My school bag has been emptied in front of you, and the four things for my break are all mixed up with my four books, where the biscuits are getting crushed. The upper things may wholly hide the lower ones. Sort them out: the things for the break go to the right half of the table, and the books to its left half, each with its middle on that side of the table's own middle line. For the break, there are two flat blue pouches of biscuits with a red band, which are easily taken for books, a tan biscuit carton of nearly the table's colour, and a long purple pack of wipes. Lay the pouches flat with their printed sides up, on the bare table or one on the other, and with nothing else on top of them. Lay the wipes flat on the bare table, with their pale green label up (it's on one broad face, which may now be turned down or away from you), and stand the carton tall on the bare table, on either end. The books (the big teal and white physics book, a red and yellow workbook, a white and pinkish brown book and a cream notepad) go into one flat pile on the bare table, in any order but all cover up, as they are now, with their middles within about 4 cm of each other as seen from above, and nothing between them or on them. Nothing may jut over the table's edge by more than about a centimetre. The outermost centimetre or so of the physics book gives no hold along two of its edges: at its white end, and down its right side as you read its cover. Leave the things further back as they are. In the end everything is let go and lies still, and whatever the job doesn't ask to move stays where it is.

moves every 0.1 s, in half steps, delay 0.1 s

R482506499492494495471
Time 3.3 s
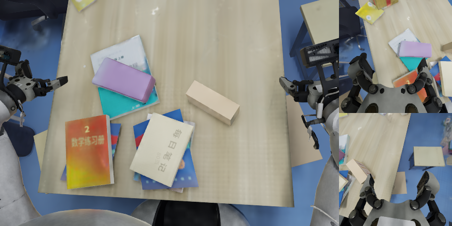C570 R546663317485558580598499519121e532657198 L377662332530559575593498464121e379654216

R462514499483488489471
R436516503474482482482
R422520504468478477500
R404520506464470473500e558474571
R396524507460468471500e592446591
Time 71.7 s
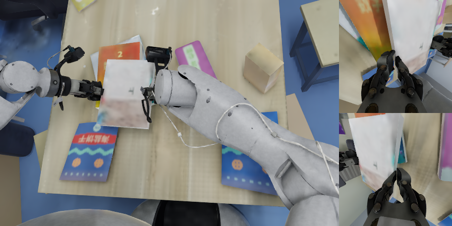C570 R443693323452583527587549504000e533632253 L403691326553584510584449484000e338617250

R402472604504488506500 L471492593500496494500
R417492569502488506500 L489510563500498494500
R433512538502490506500 L505528542502498494500
R449516508500494504500 L521532512500502494500
R455506496500496504500 L528522502500504494500
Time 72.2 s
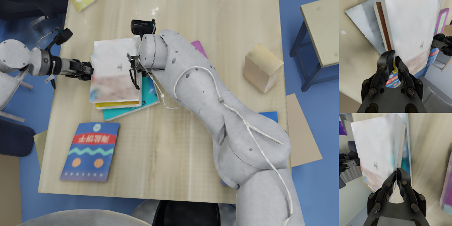C570 R433697343450583525587549509000e508624264 L393696343553584513585449489000e348619260

R455498492503494508500 L528514500500504494500
R457498491503492508500 L530512498500504494500
R471496488503492508500 L516504499502504494500
R485490487500494506500 L502500500502504494500
R497492488500496506500 L492500501e508508501
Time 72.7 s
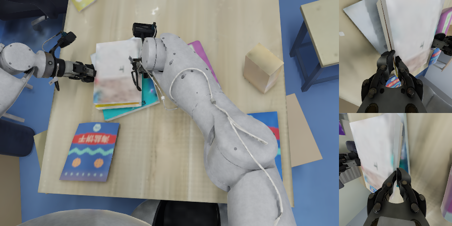C570 R433701343450583525586549510000e504624264 L393700343554583513584448488000e351620262

R511496493 L480500502e508508501
R512500497 L484500503
R510502501 L486504501
R506502502 L492504499
L490502499
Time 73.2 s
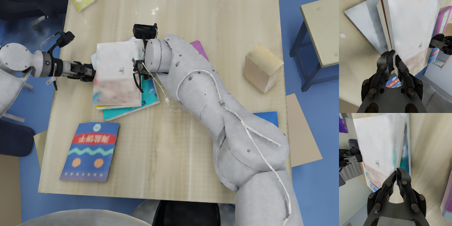C570 R433700342447581525585552512000e509625263 L392699344556582512583445486000e352621262

R504502502 L490502499
L490502499
L492504499
L494502498
hold
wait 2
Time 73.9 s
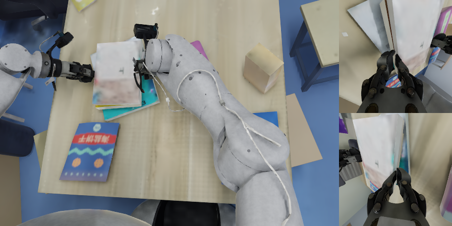C570 R434700342447581525585552511000e509625263 L391700343556582512583446487000e351621262

hold
R500476500 L500480500
R502454500 L498458500
R494446474 L484450481502506500500
R487456445500500502500 L472452458502510500500
R470486406497496506500 L454486426500512500500
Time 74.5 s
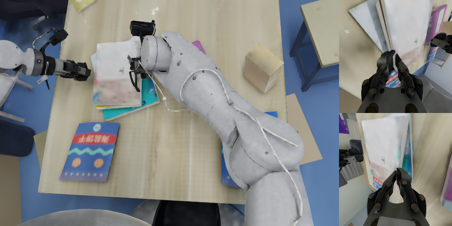C570 R432692338448581525585552510000e515626262 L389692341556582511583446485000e346619258

R462514385497498506500 L446512404500516498500
R459526371494498504500 L439528391498518500500
R457528367494498504500e517564438 L439526391498518500500
R457526371494498504500e507564433 L439526393498518498500
R455524369493498507500 L439528391498518498500
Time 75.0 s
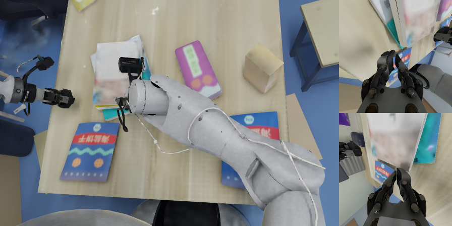C570 R423695310444580522583555510000e524638252 L375695316558581502578445472000e332613243

R457522373493500507500 L441526394498516500500
R460524375494500504500 L441524396498516500500
R465522389494498504500 L450522410498514500500e481478461
R468518402494498504500 L457520421496512500500e487484469
R478514432e490526455 L473512446498508498500
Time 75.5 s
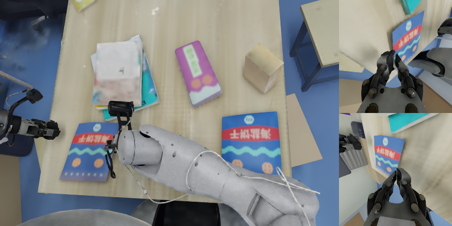C570 R413700281441578518580559507000e523649238 L361700292559581493573444461000e325605232

R484512447e491520461 L477510462500506500500
R490504473 L488506481
R495500490 L497504490
hold
hold
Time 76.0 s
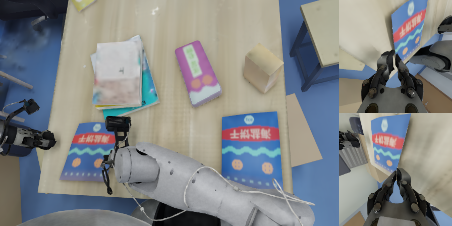C570 R410702273440578517580560506000e521653232 L358702285559580491571443458000e323604229

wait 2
R488518501 L514520497
R476538504 L526538494
R478552502 L529550492
R482556501 L522554494
R490552501 L514548497
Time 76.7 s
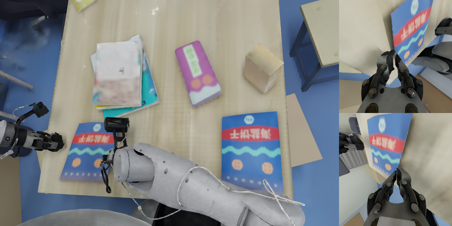C570 R406709274440578517580560507000e517653231 L361709284558581490571444458000e325608229

R494546498 L512540499
R490526501 L516522501
R486510501 L522506498
R482498503 L524498498
R482498503e480502496 L524498494
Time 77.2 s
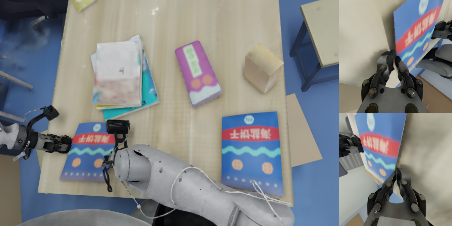C570 R404716274440578517580560506000e513654230 L365716283559580491571443458000e327614230

R480494506e478502496 L524496494
R474490504 L529494492
R478478502 L530482494
R484464501 L530472494500504494500
R486446501502498506500 L532456497499502492500
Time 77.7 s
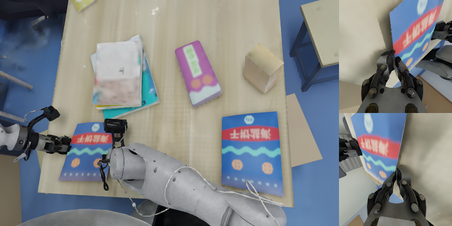C570 R402716275443580517582558505000e510654230 L366715282555583491574446459000e326611229

R490436503502498506500 L536448497499502492500
R488452501502498506500 L534464497501502492500
R486470501503498508500 L530484498501502492500
R484480499500498506500 L528494496499502492500
R484482499502498506500 L528494496499502492500
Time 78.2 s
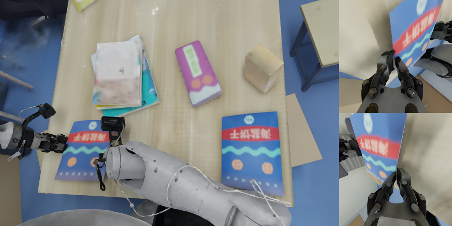C570 R403710275443580517582558504000e512654231 L367708283556583491573446459000e324606228

R484482501502496506500 L528494496499502492500
R484482501502498506500 L526496498499502492500
R482482501502498506500 L526496498499502492500
R482482501502498506500 L526494498501502492500
R482482499502498506500 L526494496502502494500
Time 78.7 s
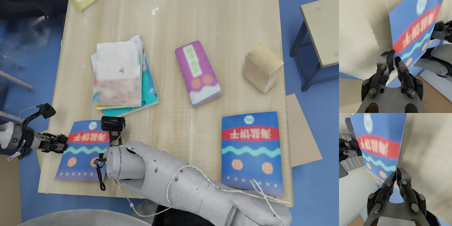C570 R403710275442580517582558504000e513654231 L367708283556582491573446459000e324606228

R510468499502498506500 L552480496500502494500
R536452497502498506500 L576466496499502492500
R570450498502496506500 L608464493501502492500
R592456498502494506500 L628468492501500492500
R614470501502494506500 L649476488501500490500
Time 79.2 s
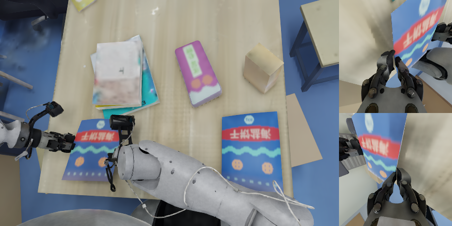C570 R412705274442580517581558505000e521653230 L376704283555583491574446460000e323604228

R623480502502494506500e609478461 L657484487501500492500
R629486502502494504500e604472451 L663486485501500490500
R628488498502494502500 L663486483499500490500e541582507
R630488497502494502500 L665486482499500490500e553590510
R630488497500494504500 L665484482499500490500
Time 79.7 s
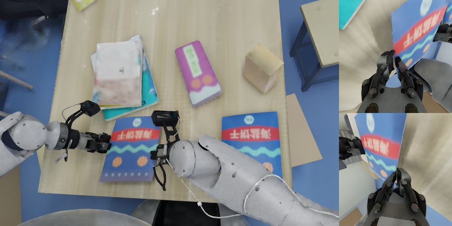C570 R449702274441579514580559509000e551645220 L412703281555583494576447463000e330618230

R628490498500494504500 L663482483499500490500
R628490498502494502500e568440450 L663482483501500490500
R628490496500494502500e558440451 L661482481501500492500
R626490494500494502500 L661482481499500492500
R626492496500494502500 L661482481499500492500e608566519
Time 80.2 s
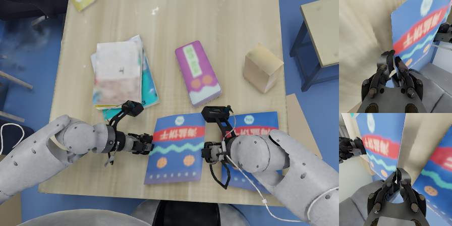C570 R484701274440579512580559513000e570629209 L447703279556583498578447467000e348636236

R626492494500494502500 L659482481499500492500e616560517
R626492494500494502500 L659480479499500490500
R624494494498494502500 L657480481499500492500
R614494497 L647482484500500494500
R604496497500496504500 L637482485500500494500
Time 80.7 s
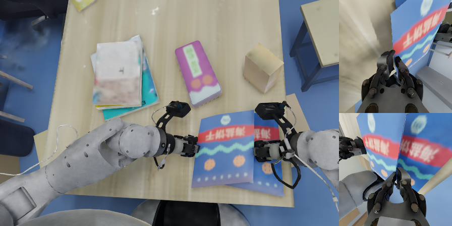C570 R518701273440579508579558517000e578614203 L481703277557582499579446470000e374648241

R568512498e500504494 L603498488502502494500
R538526499e492524499 L571512490502502494500e561508489
R502530498 L539518491e535508485
R486524499 L523514490
R480518500500498506500 L516508495
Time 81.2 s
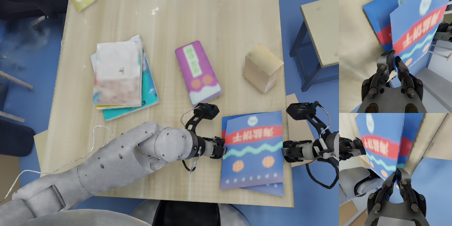C570 R534706273440580508580558517000e579613202 L497708276557582500578445471000e390650241

R480514500500496506500 L516506495
R488506501500496506500 L504498496
R496500498 L492492495
R504498498 L484490497
R512498499 L480492500
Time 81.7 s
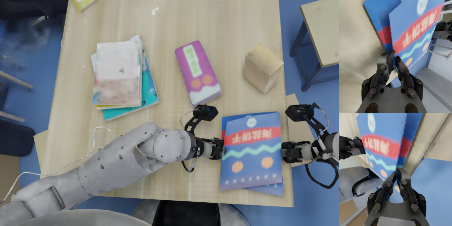C570 R534709273438578507578560519000e577616203 L496709275559581500577444470000e389651240

R510498501 L486496501
R506498502 L496500500
R504498502
R502498502
R502498502
R502498502
R502498502
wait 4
R516484499 L482484501
R532468497 L466468505
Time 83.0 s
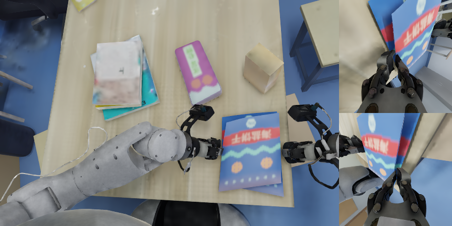C570 R536708272437578506577561519000e578615203 L494708275559580500577443470000e385651240

R542452501 L443452513
R540442501 L427444516
R541434505502500498540 L409436521502500500540
R541430507502500498540 L399430522502500500540
R537438505502500498540 L409438521502500500540
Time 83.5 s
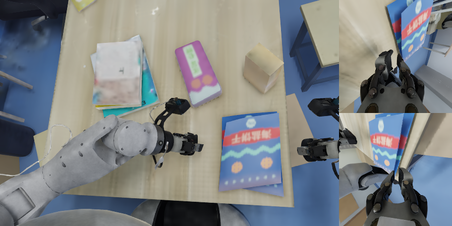C570 R545694273437578507577561518020e581606201 L477694278560580499576443470019e371648240

R533446505502500498540 L423446520502498500540e445480488
R522460502500500498540 L443462513500498500540e463488487
R516470503500500498540 L459472511502500500540
R506486502500500500540 L478486504500500500540
R502496502500500500534 L492494503500500500535
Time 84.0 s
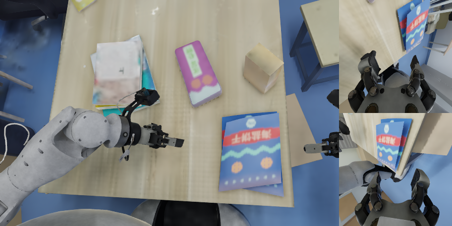C570 R551684273438578507578560519094e582599200 L461684282560580499576443470092e358643239

R500500500500500500519 L498500498500500500520
R498500500500500500506 L498500500500500502507
hold
hold
hold
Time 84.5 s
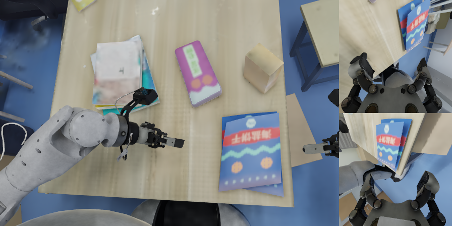C570 R551683273438578507578560519120e583598200 L461683282559580499577443470119e358643239

hold
hold
hold
hold
hold
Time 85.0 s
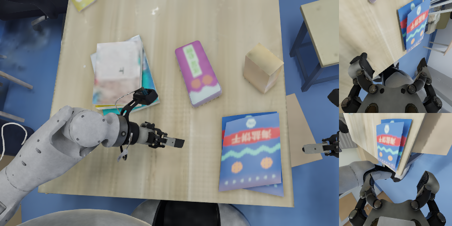C570 R551683273438578507578560519120e583598200 L461683282559581499577443470119e358643239

hold
hold
hold
hold
hold
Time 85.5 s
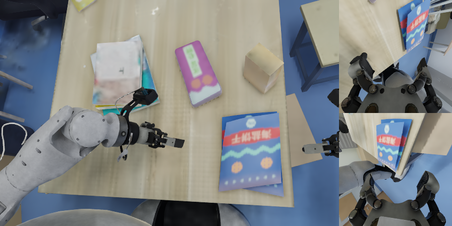C570 R551683273438578507578560519120e583598200 L461683282559581499577443470119e358643239

hold
hold
hold
hold
hold
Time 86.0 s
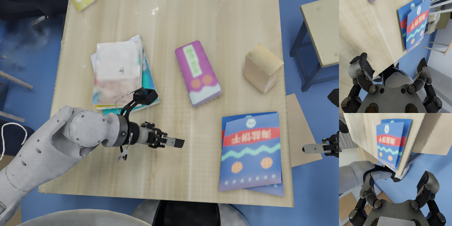C570 R551683273438578507578560519120e583598200 L461683282559581499577443470119e358643239

done
